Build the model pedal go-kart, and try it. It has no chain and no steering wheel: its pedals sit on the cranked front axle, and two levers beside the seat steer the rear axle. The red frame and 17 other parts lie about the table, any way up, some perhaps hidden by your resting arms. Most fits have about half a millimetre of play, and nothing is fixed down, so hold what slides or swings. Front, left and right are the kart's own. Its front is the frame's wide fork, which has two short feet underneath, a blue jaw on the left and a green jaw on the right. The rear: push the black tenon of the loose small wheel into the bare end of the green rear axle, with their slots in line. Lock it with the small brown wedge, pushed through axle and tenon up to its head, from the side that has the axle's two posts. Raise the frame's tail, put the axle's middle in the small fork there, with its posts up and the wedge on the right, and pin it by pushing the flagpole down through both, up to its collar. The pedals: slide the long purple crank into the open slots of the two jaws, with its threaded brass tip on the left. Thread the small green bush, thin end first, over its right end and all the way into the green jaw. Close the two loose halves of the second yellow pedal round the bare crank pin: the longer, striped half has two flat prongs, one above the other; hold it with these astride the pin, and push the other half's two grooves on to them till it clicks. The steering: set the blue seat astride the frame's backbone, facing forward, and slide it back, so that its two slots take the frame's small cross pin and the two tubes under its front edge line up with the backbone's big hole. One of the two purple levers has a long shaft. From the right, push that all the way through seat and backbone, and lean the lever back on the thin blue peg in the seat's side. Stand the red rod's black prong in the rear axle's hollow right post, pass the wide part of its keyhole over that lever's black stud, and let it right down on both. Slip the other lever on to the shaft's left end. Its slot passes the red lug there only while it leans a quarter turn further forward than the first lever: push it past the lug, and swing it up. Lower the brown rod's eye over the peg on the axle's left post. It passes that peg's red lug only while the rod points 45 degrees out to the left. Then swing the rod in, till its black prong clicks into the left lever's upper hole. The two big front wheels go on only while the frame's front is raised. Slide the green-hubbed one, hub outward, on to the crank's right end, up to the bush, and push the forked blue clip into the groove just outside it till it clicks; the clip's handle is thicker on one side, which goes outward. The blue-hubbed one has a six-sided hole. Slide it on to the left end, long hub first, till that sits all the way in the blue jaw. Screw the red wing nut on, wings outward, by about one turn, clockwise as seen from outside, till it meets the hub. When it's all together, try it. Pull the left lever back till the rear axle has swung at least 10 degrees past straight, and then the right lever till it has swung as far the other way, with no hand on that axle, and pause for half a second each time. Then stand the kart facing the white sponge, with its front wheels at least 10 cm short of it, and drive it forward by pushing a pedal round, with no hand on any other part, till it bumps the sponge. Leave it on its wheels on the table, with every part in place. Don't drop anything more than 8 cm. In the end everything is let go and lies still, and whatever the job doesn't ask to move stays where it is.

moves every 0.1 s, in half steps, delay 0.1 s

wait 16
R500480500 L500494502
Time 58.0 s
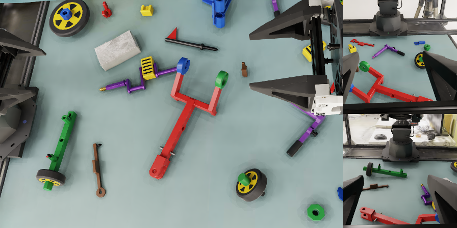C563 R502604311400500508508497600068 L417606321599506488488499401067

R498462500 L502486504
R494464501499500492500 L504468502
R492474503499500484500 L506450499500500500500
R500512502498500472500 L509438489500504500500
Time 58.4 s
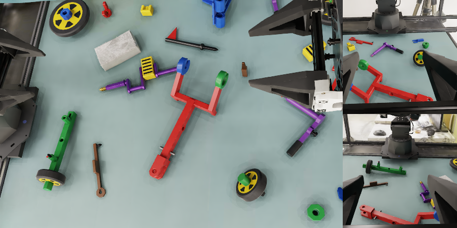C563 R502602311400505508508497600068 L417605320599508487487499401067

R506544499497500462500 L510434481498510500500
R500502498498498482500 L501478466499514514500
R496476496 L498496472501510512500
R494470499 L499498486501506506500
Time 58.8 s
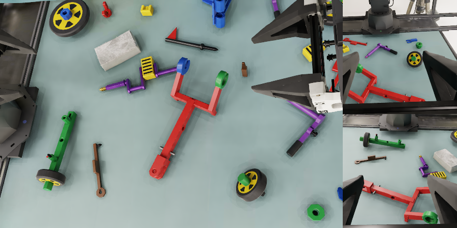C563 R503607312403522509508497600068 L417600316598513483483499401067

R496480500 L502488498
R496482500 L504484500
R496482502 L504484502
R496484502 L504484502
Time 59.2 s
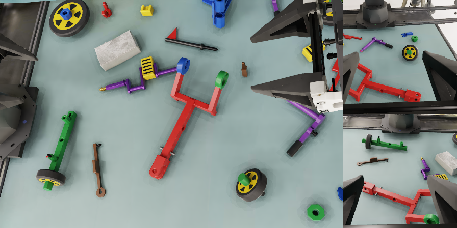C563 R503606311403521508507497600068 L417601315597516481481499402067

R496484502 L504484502
R496484504 L504484502
R496484504 L504484502
R496484504 L504484502
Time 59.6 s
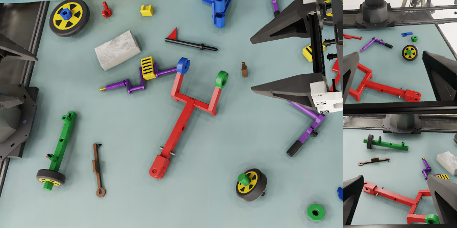C563 R502606311403521507507497600068 L417601315597516481481499402067

R496484504 L504484502
R497484506 L504484502
R496484504 L504484502
R496484504 L504484502
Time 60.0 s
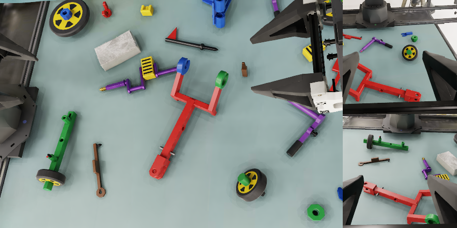C563 R502606311403521507507497600068 L417601315597516481481499402067

R496484504 L504488502
R496484504 L502496500500500500500
R496484504 L500500500
R496484504
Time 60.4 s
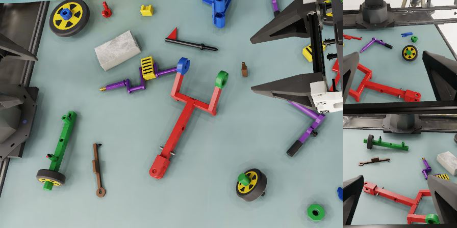C563 R502605311403521507507497600068 L417601315597516481481499402067

R496486504
R496488504
R496490502
R496490502
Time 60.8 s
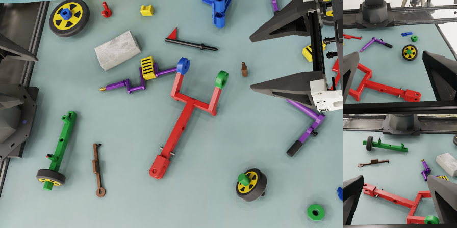C563 R502605311402521507507497600068 L417601315597516481481499402067

R496490502
R496490502
R496490502
R498488502
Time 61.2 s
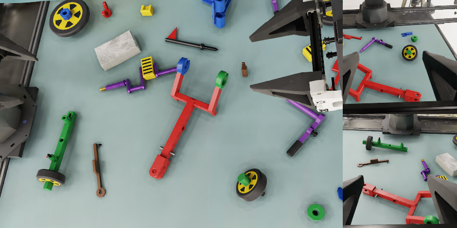C563 R502605311403521507507497600068 L417601315597516481481499402067

R498488502
R498488502
R498488502
R498488502
R498488502
R498488502
R498492502
R500496500500500500500
R500500500
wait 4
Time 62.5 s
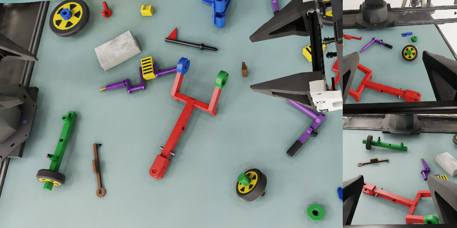C563 R502605311403521508507497600068 L417601315597516481481499402067

hold
R498482500 L504494504498500504500
R496468498 L509486507497500508500
R492438499 L513484517497496516500
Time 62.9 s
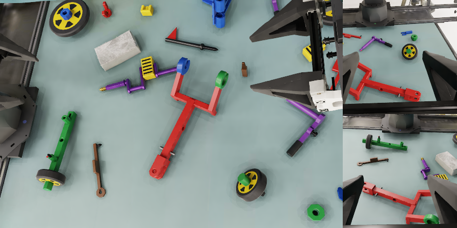C563 R502605311403522508507497600068 L417601315597517481481499402067

R490418499 L518484527496492524500
R492434499 L514488525496492520500
R496432496502498500500 L510482521496492520500
R500422496500498498500 L508478521500492524500
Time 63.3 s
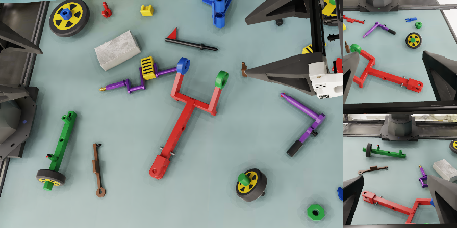C563 R501594312403522508508497600068 L419600318594530484484496401067

R500420496 L508476525502490524500
R504428500499500486500 L498464524504492528500
R506436501496502476500 L490448521507494530500
R510458503495502468500 L479434516508496527500
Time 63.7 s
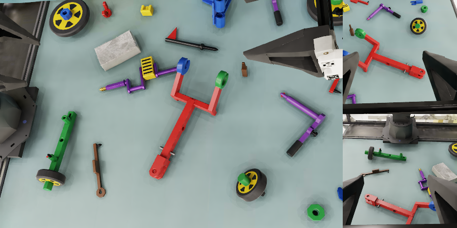C563 R502582311404528508507497600068 L419597321588545487488495401067

R512478505495502468500 L475434512508498523500
R508492503496502474500 L477446508505500516500
R508496503496504478500 L478456506503500512500
R508498503496502480500 L480462506503500510500
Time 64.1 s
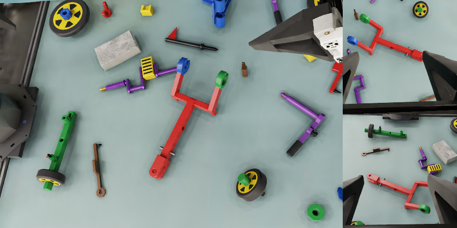C563 R504580312411545508508499600068 L415588322581558489488498401067

R510500501496502482500 L483464508505500508500
R508498501497502486500 L485468507504498506500
R504496504499502492500 L491478507
R504494502499502494500 L492482505
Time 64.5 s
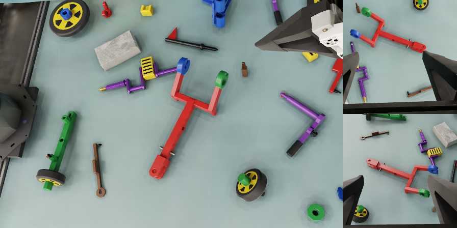C563 R506581312417555507508500600068 L412584323578562491488500401067

R506494501499502492500 L492482503500500502500
R508494501497502490500 L490478501
R506494501497502490500 L490478503500500502500
R506496501497502490500 L494484503
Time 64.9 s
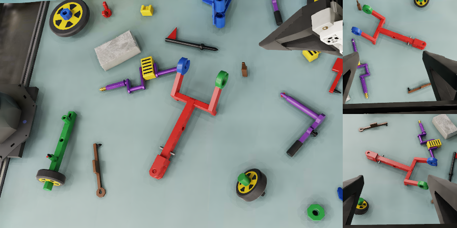C563 R507581312420560508509500600068 L410582323577564491488501401067

R508496501497502490500 L498488502
R506494501497502494500 L500490502
R502492502 L500490504
R500490502 L500490504
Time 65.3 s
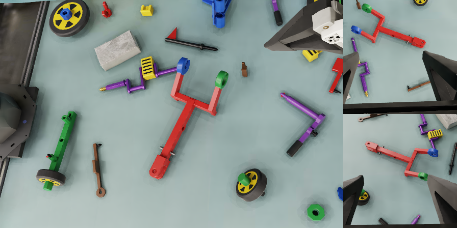C563 R508582312424564507509500600068 L410581323576564491487501401067

R500490502 L500490504
R498492504 L500490504
R498492504 L500492504
R500492502 L500492504
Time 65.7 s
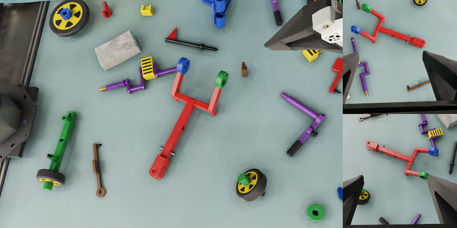C563 R508582312424565507510501600068 L410581323576564490487501401067

R500492502 L500494504
R500492502 L500494502
R500492502 L500494502
R500492500 L500494502
R500492502 L500494502
R500494502 L500494502
R500494500 L500494502
R500494500 L500494502
R500494500 L500494502
R500494500 L500494502
R487506509502504502500 L500494502
R475520516502506502500 L500494502
R462538529504508502500 L500494502
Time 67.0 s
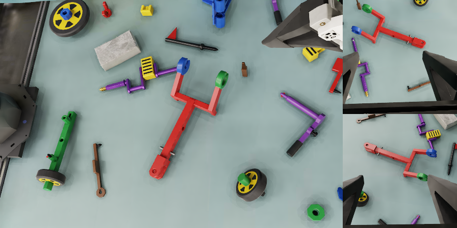C563 R507582313423564508511500599068 L410581323576564491487501401067

R453554540506512499500 L500494502
R463544537506510499500 L500494502
R467546537506508499485 L500494502
R466552543506510501485 L500494502
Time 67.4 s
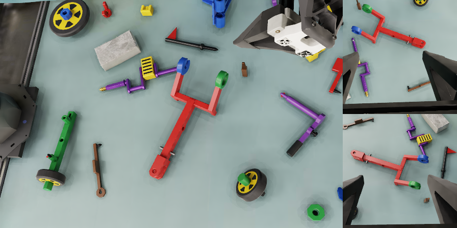C563 R500588318424563514516497599065 L410581323576564491487501401067

R462560547508512501491 L500494502
R464562547508510501486 L500494502
R468566547508510501487 L500494502
R472566551508510501493 L500494502
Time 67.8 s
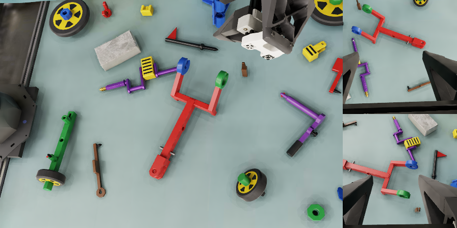C563 R492598326424562522522493597045 L410581323576564491487501401067

R478568548508508501487 L500494502
R482570548508508501488
R484570548508508501493 L500496502
R492570545508506503500
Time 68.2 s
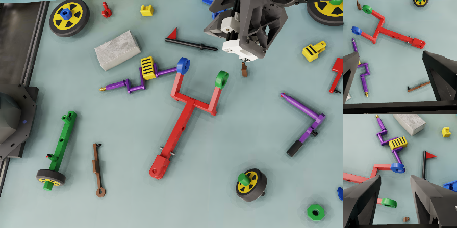C563 R487612336425560529528488595030 L410580323576564491487501401067

R498574542508504503500
R500576542508504503500
R511578533504504498500
R522578524501504492500
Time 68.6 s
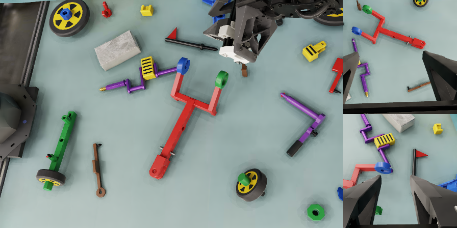C563 R486623343426558533530485594030 L410580323576564491487501401067

R528578520499504490500
R523558514499504492500
R525560514499504492500
R529566514499504492500
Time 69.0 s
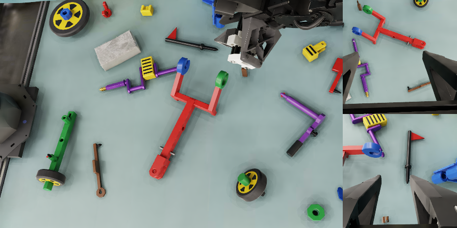C563 R489636346430562535531483593030 L410580323576564491487501401067

R531566513499504492500
R501514508503498512500
R472468504509494529500
R482486502506492526500
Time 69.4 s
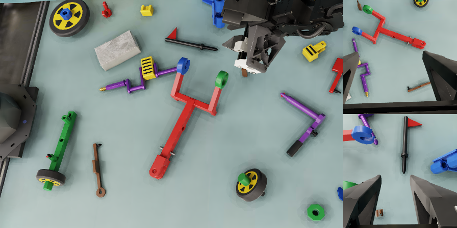C563 R490642349429561537533482593030 L410580323576564491488501401067

R508528501503492510500
R534560501500494502500
R540570497
R538562495496498504500
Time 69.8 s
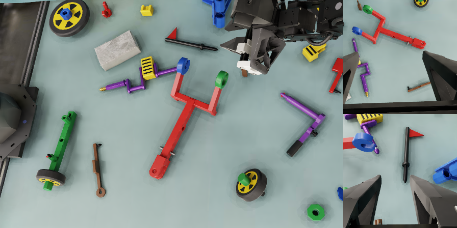C563 R491647350424554535531483594030 L410580323576564491488501401067

R543558486493500507500
R550558480491500509500
R544548478493498507500
R542538474493498509500
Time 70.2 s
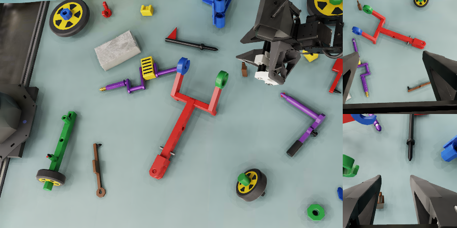C563 R497657348422553533531488594030 L410580323576564491488501401067

R540532470491498509500
R538526471491500509500
R528516478494500504500
R524516478492500505500
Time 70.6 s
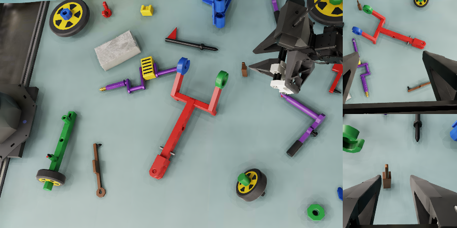C563 R503663345419550530531494595030 L410580323576564491488501401067

R522518476492500505500
R520516480492500505500
R511512485
R503510492
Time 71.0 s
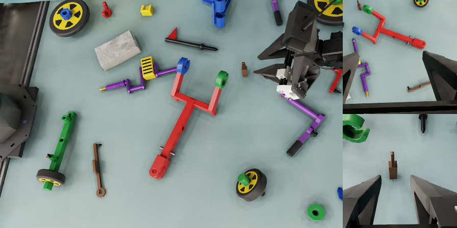C563 R504665343417549528531499595030 L410580323576564491488501401067

R499510494
R494510495
R490506495
R490500495
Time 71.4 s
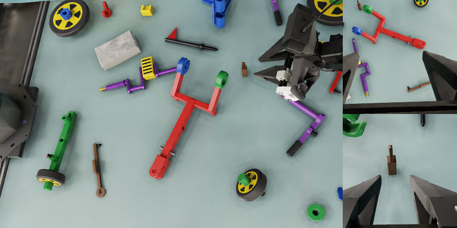C563 R504668343418550528532500595030 L410580323576564491488501401067

R496498494
R497496492
R499494492
R499494492
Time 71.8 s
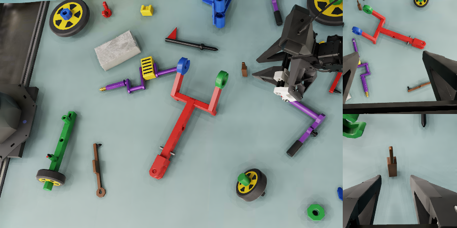C563 R504669343418550528532500595030 L410580323576564491488501401067

R499494492
R499494492
R499494492
R499494492
R499494492
R499494492
R499494492
R499494492
R499496494
R500496496
R500498496
R500496496
R500494498
